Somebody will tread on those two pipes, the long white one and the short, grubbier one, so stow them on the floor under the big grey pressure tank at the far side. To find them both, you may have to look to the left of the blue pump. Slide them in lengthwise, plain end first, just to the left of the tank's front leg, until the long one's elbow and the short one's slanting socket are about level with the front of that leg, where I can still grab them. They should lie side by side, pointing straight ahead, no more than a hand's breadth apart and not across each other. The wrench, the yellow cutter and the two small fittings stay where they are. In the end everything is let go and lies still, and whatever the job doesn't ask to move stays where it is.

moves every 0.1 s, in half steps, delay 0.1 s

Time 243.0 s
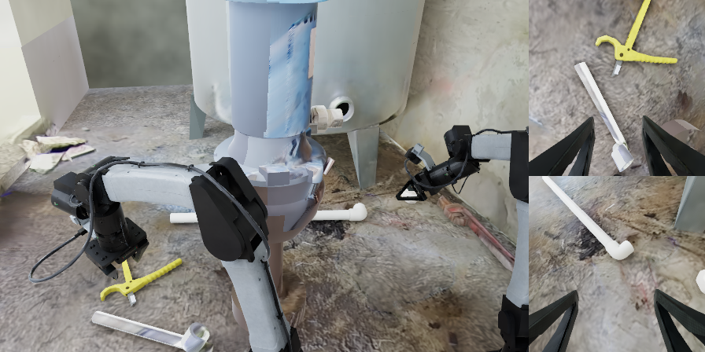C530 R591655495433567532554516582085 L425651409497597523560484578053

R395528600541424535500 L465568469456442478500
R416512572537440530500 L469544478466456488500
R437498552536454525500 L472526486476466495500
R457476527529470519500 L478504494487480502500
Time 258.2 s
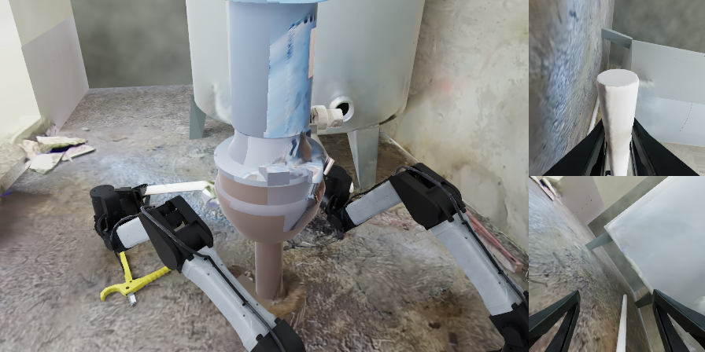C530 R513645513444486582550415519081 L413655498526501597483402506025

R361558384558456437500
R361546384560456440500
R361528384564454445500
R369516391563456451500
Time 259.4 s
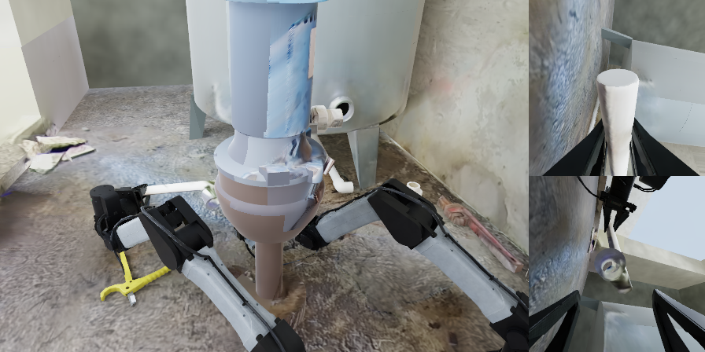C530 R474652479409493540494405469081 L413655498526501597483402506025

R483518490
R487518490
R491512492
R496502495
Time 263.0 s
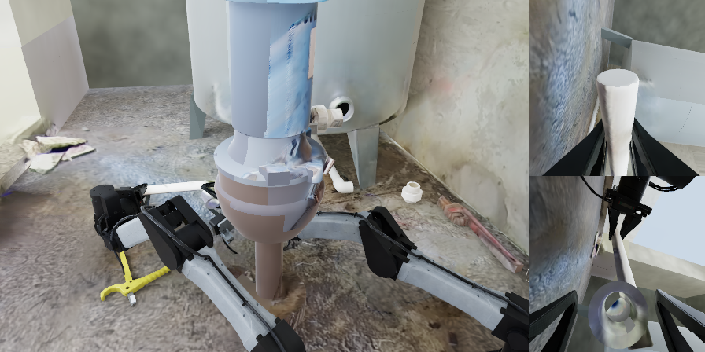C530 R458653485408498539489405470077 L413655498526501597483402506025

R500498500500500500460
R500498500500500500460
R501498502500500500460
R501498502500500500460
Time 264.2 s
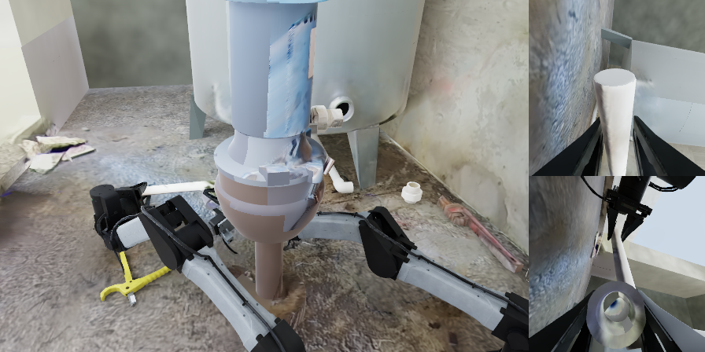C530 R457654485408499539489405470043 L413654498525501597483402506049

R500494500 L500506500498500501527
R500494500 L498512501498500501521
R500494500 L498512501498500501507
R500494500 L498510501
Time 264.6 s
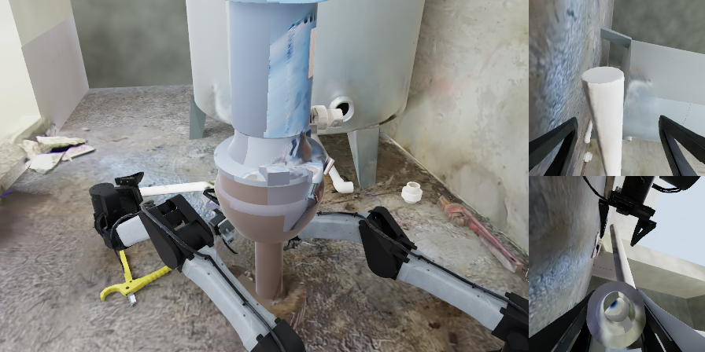C530 R457654485408499539489405470043 L413653498525501597482402506089

R500494500 L500508500
R500494500 L498508501
R500494500 L498508501
R500496500 L500508500
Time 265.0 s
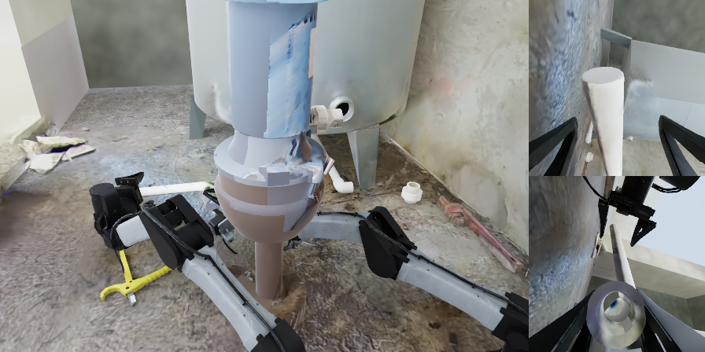C530 R457654485408499539489405470043 L413654498526502597483402506089

R506496505500504503490 L497506492500500500509
R513498510500508503490 L495506484499500498509
R529506526494520502490 L492506466
R544494539492530506490 L488506444
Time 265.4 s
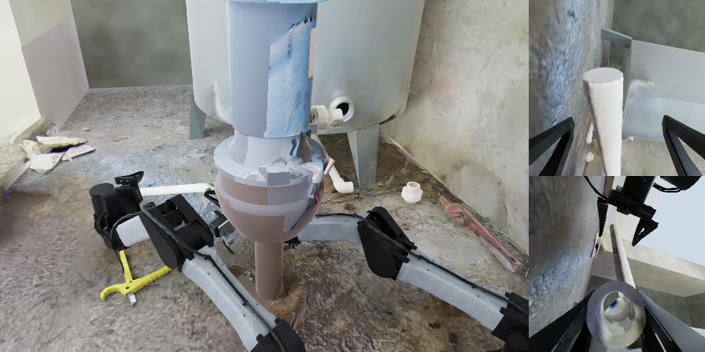C530 R459660486409500541487405471043 L414655498526502597482402507097

R562456553486542515490 L482492432
R572420564482552526490 L479476431
R582398574473560537490 L489470448504502505500
R591398579465568543490 L499474466504504505500
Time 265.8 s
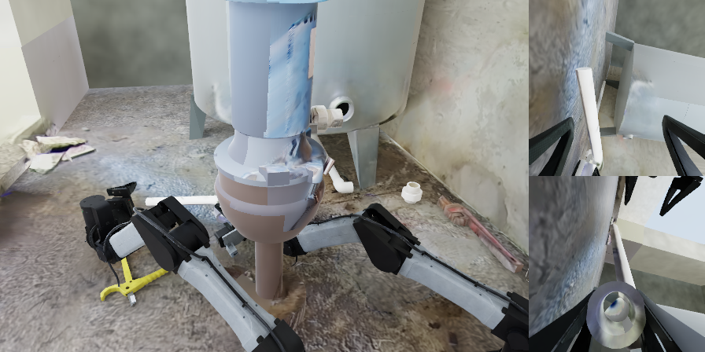C530 R467666491419502559485403483043 L409656488524503597481402507097

R601410582457570549490 L508482481502506503500
R608422582455570556490 L509488488
R612430577449566565490 L506488488
R615432571448562574490 L504488489
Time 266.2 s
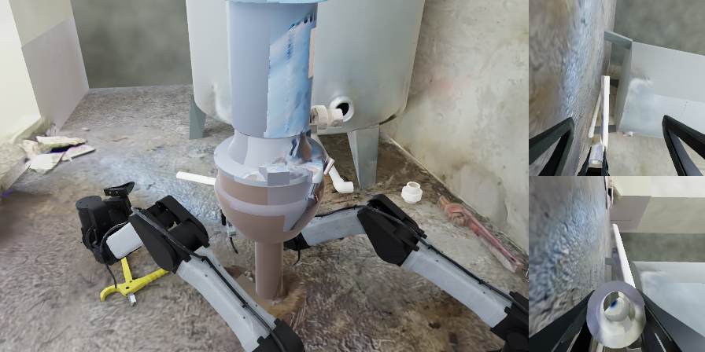C530 R479662502442505581502400508043 L410656487525502597482402507097

R615428564449558583490 L503488490
R613422558452556590490 L503486490
R611420555454554596490 L501488492
R609420553454554599490 L500490493
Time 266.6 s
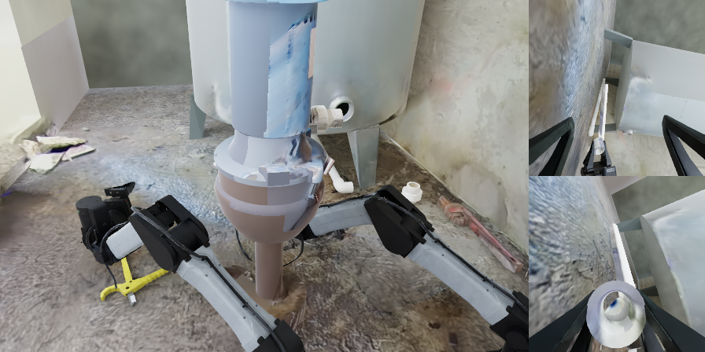C530 R493662509462514592533410528043 L410655486526502597482402507097

R609424549455552601490 L499496496
R607424547459552603490
R607426543466550605490
R607430537470548607490
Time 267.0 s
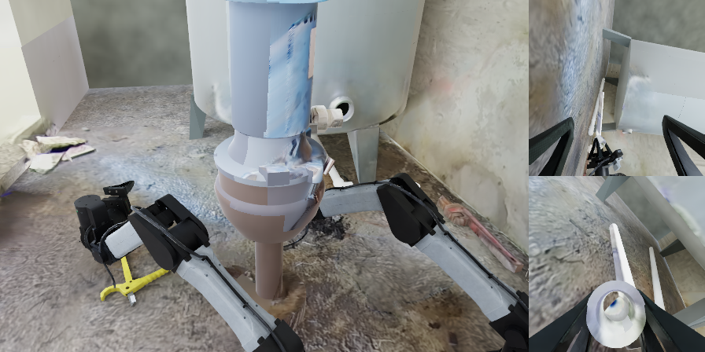C530 R511662518481530593576444534043 L410654485526502596483402506097

R610442531474542606490
R611456525478536604490
R604468522480530600490
R598476522482526596490
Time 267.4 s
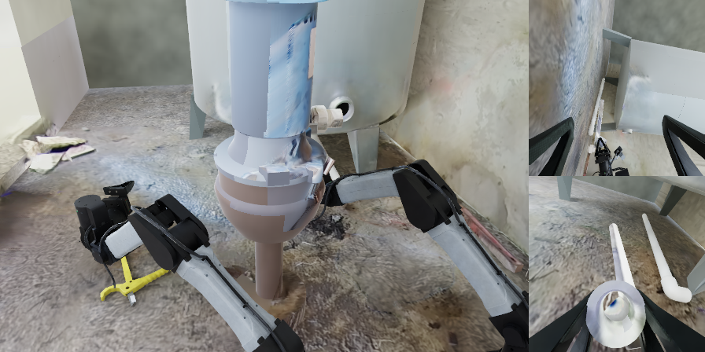C530 R527661523487536592596483521043 L410654485526502596483402506097

R579478529486522582490
R565476537490518570490
R541474549495512551490
R526480558499508536490
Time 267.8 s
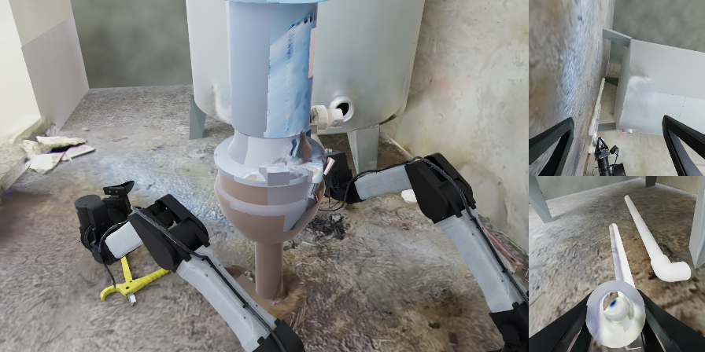C530 R542664529486539591597523505043 L410654485526502596483402506097

R511488569501506522490
R504508572500504513490
R502532566498502507490
R503540560
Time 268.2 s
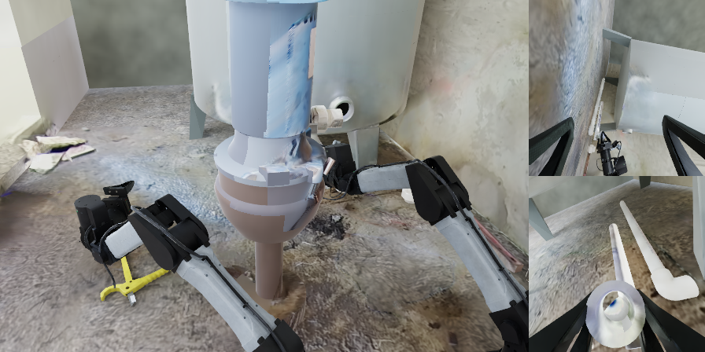C530 R543664540486537592595530503043 L410654485526502596483402506097

R501536549
R500528540
R499524528
R500522520500500503490
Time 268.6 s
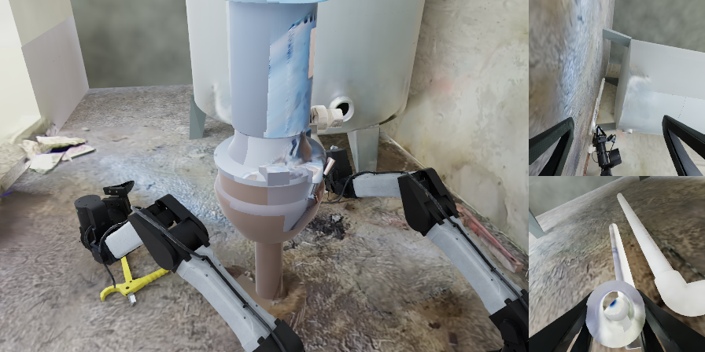C530 R543672546485538591595531502043 L410654485526502596483402506097

R502518513
R504512512
R504512509
R506510508
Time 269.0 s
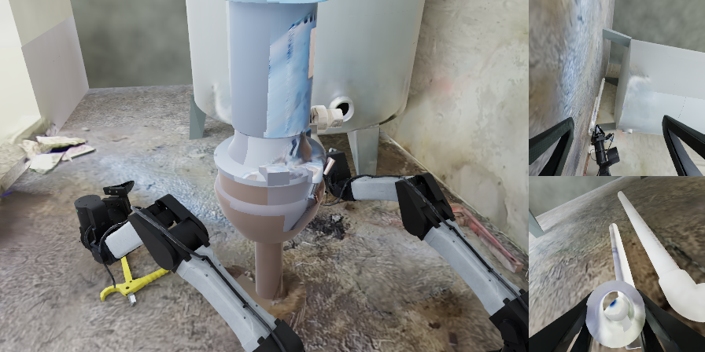C530 R543673547485538591595531503043 L410654485526502596483402506097

R508508507
R508510507
R508508507
R506508505
R506508505
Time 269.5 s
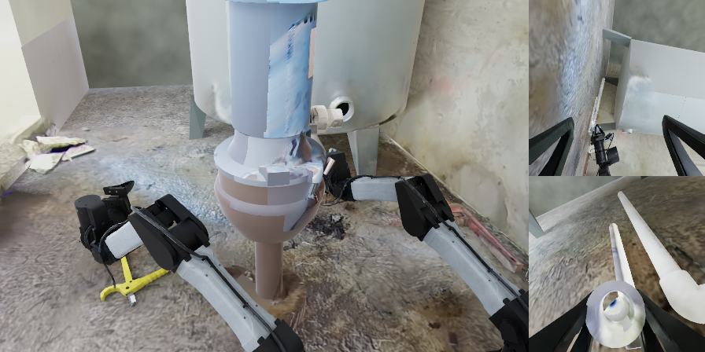C530 R543673548485538591595532503043 L410654485526502596483402506097

R505508504
R506508501
R504508499
R504508499
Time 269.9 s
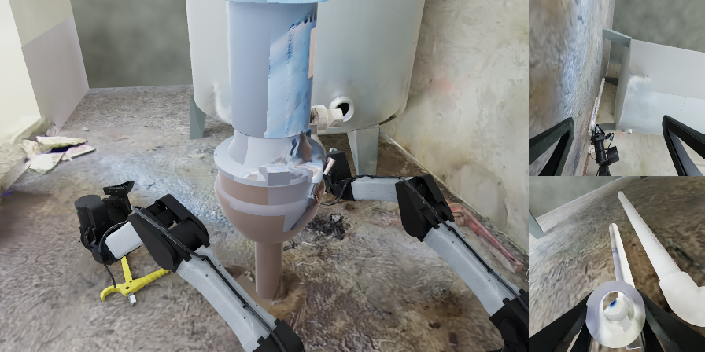C530 R543673548485538591595532503043 L410654485526502596483402506097

R504508499
R504508499
R504508499
R504508499
R504508499
R503508500
R503508500
R503508500
R502508499
R502506499
R503506500
R502506499
R502506499
R503506500
R503510500500502500490
R502514499503502500490
R502518499504502502490
R503516498
R502512496
R501510494
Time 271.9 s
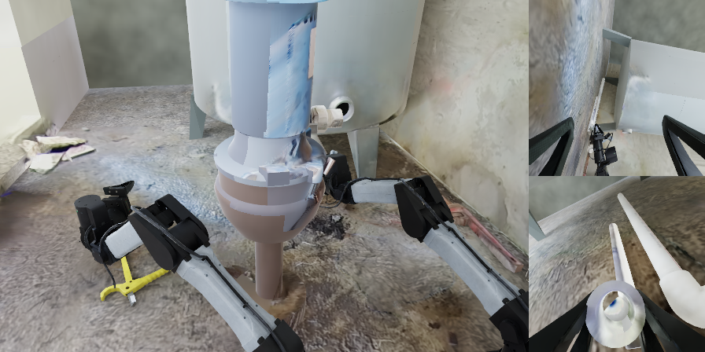C530 R543675549484535592594534503043 L410654485526502596483402506097

R501508494500500497524
R501508494500500497524
R501506494500500497520
R493492498
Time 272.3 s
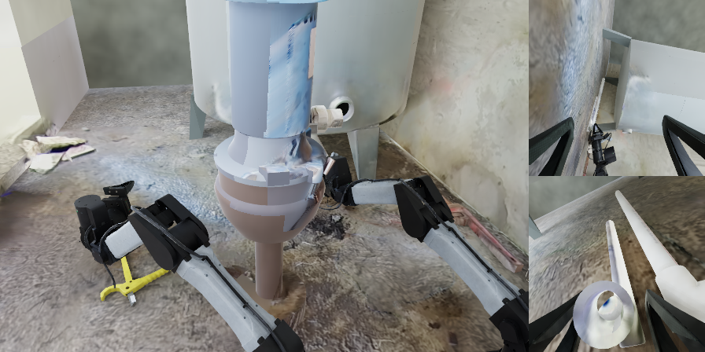C530 R545677549486537592594533502066 L410654485526502596483402506097

R489488498
R490486497
R492486499
R494490499
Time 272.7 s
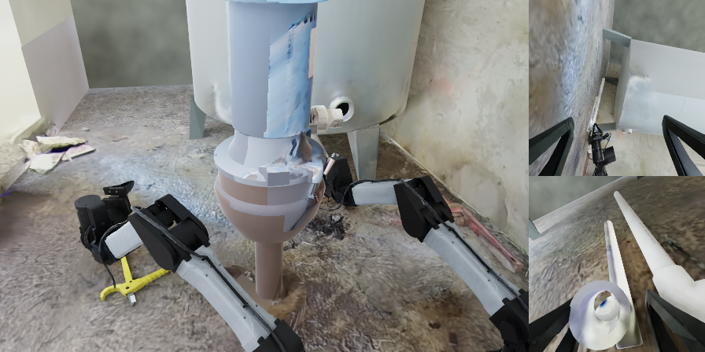C530 R545677549486536592594533501066 L410654485526502596483402506097

R498482487
R499474476
R506448448499498496500
R512408432498500491500
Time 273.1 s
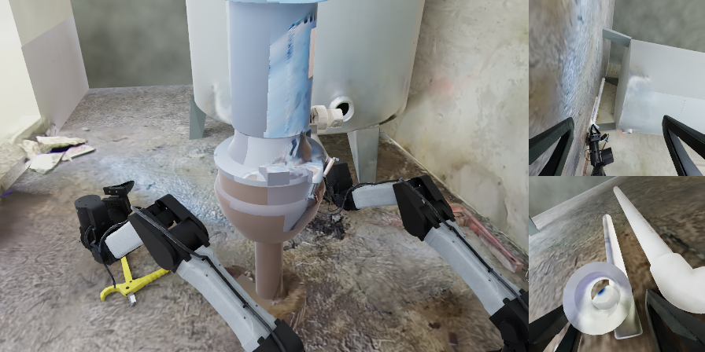C530 R545681546486538591595532502066 L410654485526502596483402506097

R519370421497498482526
R519340418498494474526
R520328420498492467513
R523334423496490461500
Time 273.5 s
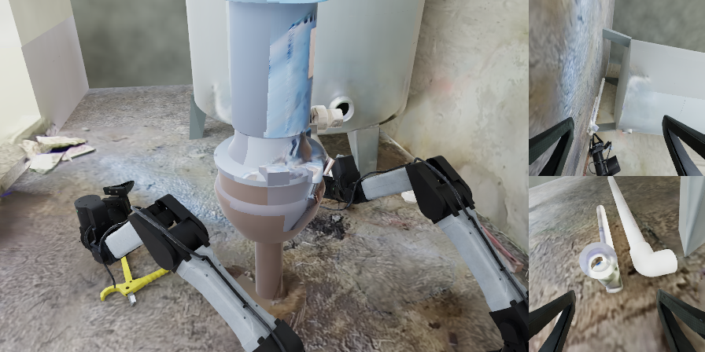C530 R551672532491549587598518500091 L410654485526502596483402506097

R517370442499492468500
R511402457501494477500
R504440475502496486500
R500460483502498493500
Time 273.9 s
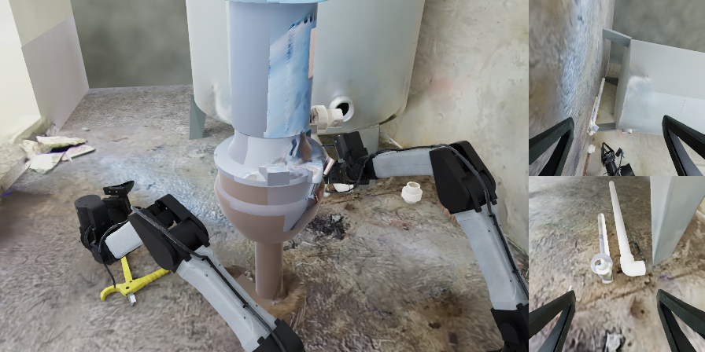C530 R555656523496554584600502503091 L410654485526502596483402506097

R496460491
R494460489
R493460490
R493460490505498504500
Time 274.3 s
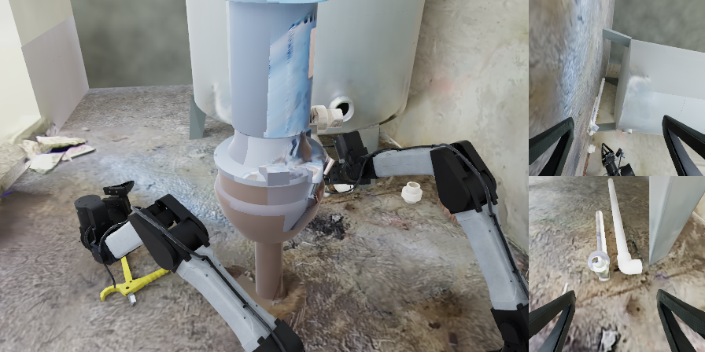C530 R555656523498555584600499504091 L410654485526502596483402506097

R492462493505498504500
R496468495
R499482498
hold
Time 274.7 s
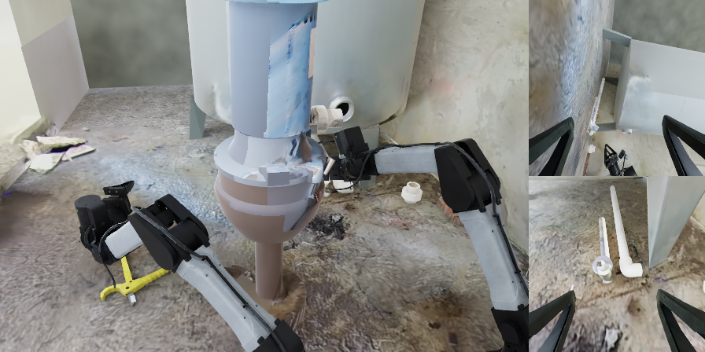C530 R554651522496553585600500504091 L410654485526502596483402506097

R500506500
R498506501
R498506501
R498506501
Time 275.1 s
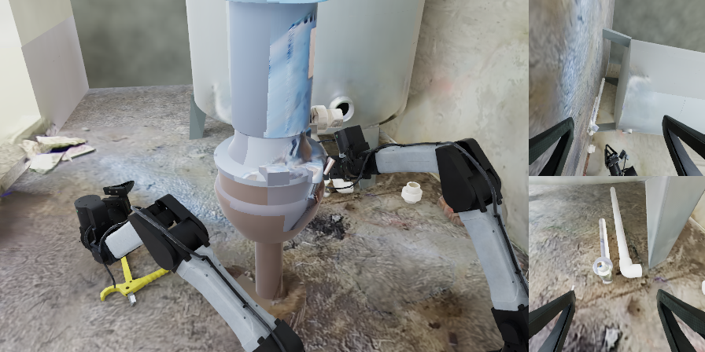C530 R554651522496553585600500504091 L410654485526502596483402506097

R498504501
R498504501
R498504501
R498504501
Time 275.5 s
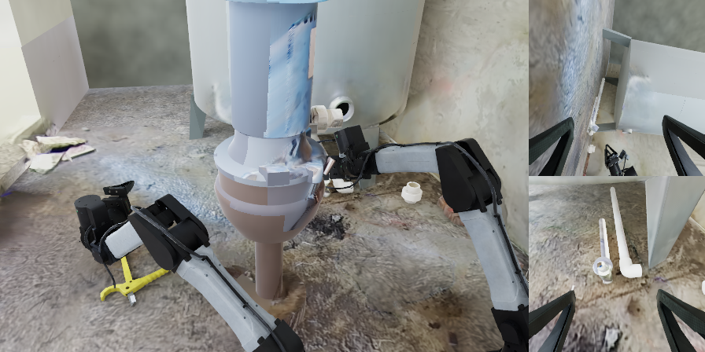C530 R554651522496553585600500504091 L410654485526502596483402506097

R498504501
R498504501
R498504501
R498504501
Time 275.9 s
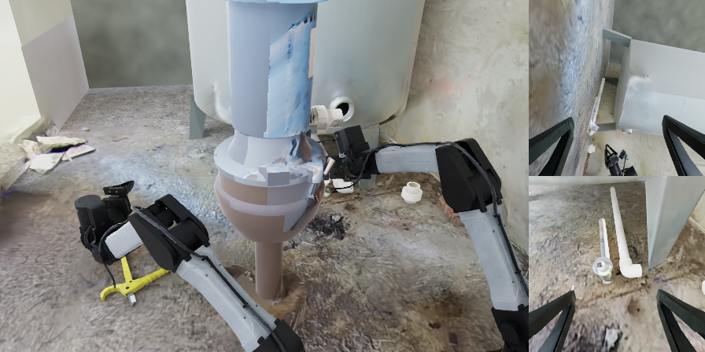C530 R554651522496553585600500504091 L410654485526502596483402506097

hold
R498504501
hold
hold
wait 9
done
